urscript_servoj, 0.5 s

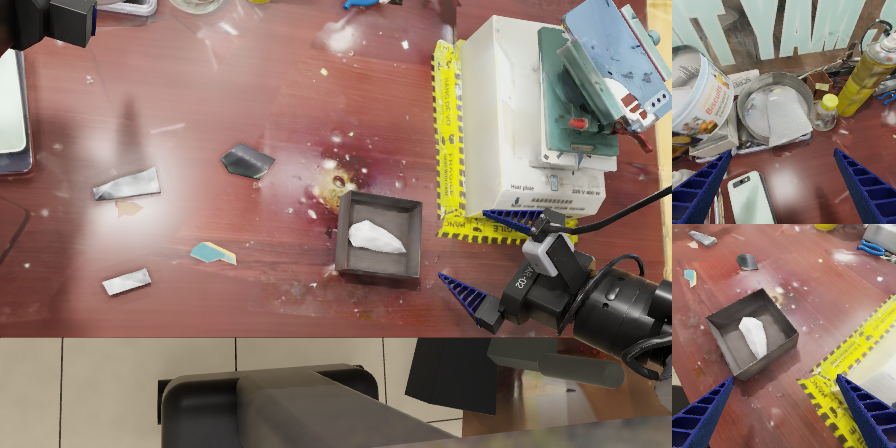R joints 26 -60 23 -135 -36 28 -102, 217 -164 90, 49 54 -69, 75 -66 2, 103. L joints -4 28 24 -125 46 73 102, 448 322 244, 80 -21 -56, -25 -97 0, 103. Camera 154 199 710, 14 -29 -95, -4 -96 28
servoj([0.4500, -1.0518, 0.4069, -2.3637, -0.6356, 0.4951, -1.7838]) # right
rq_move(0) # right
servoj([-0.0731, 0.4931, 0.4177, -2.1804, 0.8092, 1.2752, 1.7748]) # left
rq_move(0) # left

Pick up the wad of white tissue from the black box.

servoj([0.0194, -1.0339, 0.5513, -2.2618, -1.0748, 0.7819, -2.2102]) # right
